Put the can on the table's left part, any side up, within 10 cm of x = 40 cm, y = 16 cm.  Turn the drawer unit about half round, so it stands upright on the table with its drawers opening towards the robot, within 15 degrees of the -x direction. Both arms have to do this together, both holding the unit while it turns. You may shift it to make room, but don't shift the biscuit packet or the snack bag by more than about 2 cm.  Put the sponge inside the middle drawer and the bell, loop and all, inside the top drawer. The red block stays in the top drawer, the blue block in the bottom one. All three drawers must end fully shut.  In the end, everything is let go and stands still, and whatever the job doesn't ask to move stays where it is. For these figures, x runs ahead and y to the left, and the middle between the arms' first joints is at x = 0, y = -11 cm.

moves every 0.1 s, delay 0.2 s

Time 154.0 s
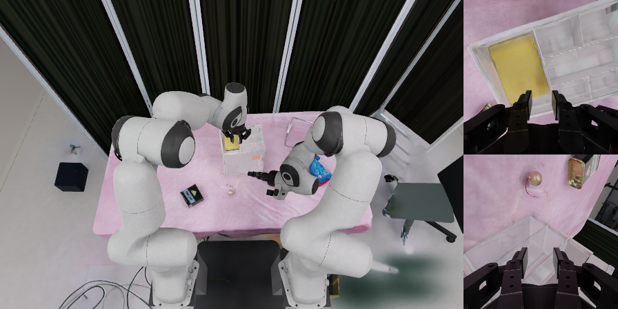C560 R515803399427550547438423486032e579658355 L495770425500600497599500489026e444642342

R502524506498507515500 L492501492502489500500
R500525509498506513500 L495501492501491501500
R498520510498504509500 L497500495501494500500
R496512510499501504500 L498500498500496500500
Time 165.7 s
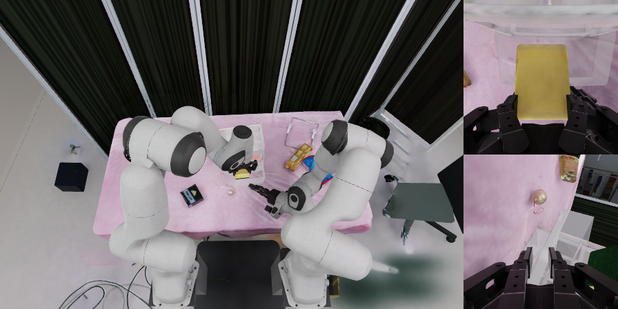C560 R514819390424533556458409496020e591683364 L502791394500600499599500512053e452641339

R501499498 L501502500
hold
hold
hold
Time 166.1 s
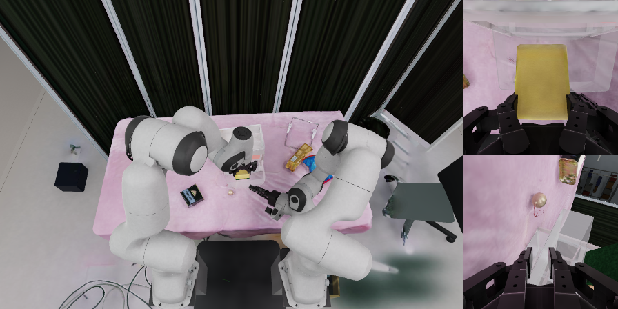C560 R514819389424533556458409496020e591683364 L502792394500600500599500512053e453642340

hold
L500507500496501500490
L500514502492501499490
L501520507493500499490
L500520510
L501517510501501500490
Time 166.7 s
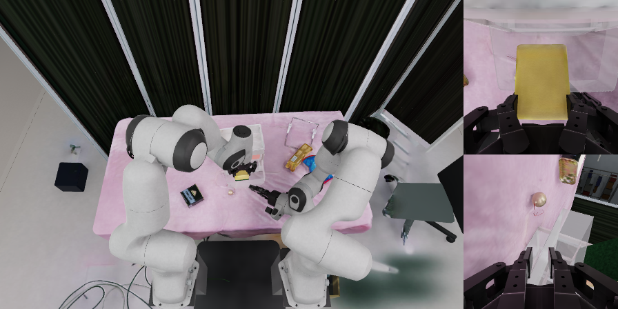C560 R515819389424533556458409496020e591683364 L501796395500600493599501511053e452645344

L501515513503500500490
L499509510
L500508507504500500490
L500508507506500500490
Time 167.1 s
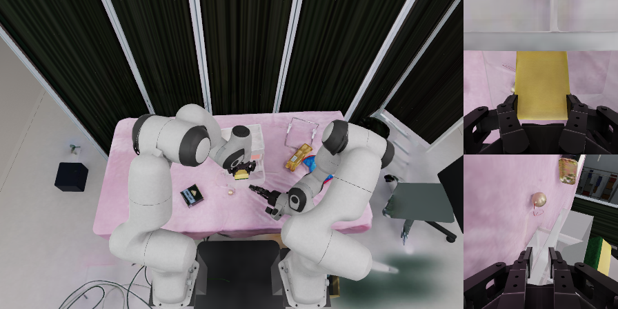C560 R515819389424533556458409496020e591683364 L501803399500600494599500511053e454650349

L500508505505500500490
L500509501506500501490
L500507502509500501490
L500508500508500501490
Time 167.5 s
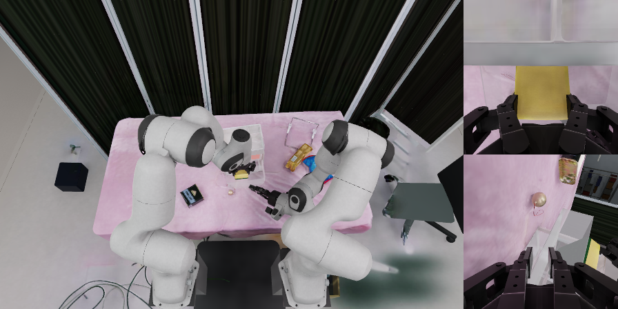C560 R515819389424533556458409496020e591683364 L501806402500600502599500511053e458652350

L500508498507500501490
L498508502508500501490
L500506501507500500490
L501506498505500500490
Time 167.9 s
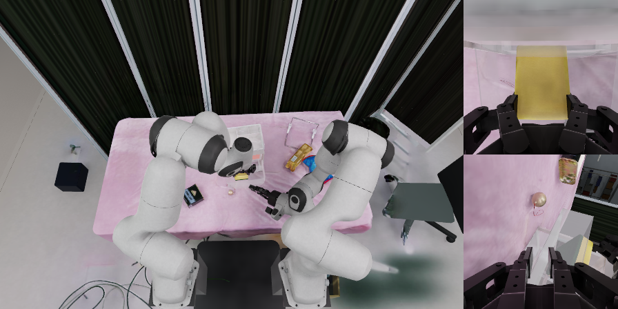C560 R515819389424533556458409496020e591683364 L501808402498599512599501511053e465653347

L499505502505500500490
L498503501504500500490
L501502498
L500500500500500500521
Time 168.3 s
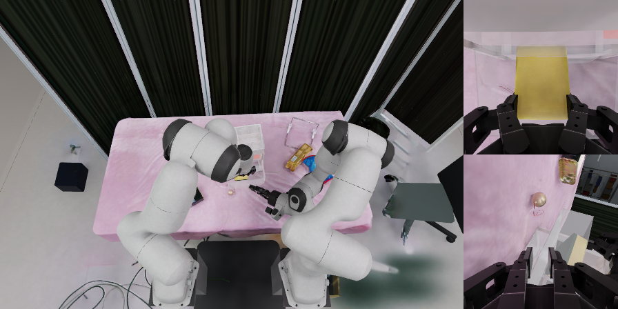C560 R515819389424533556458409496020e591683364 L501810402498598520599500511053e473655344

L498499502500500500521
L499500500500500500521
L500500500500500500515
L500500500500500500506
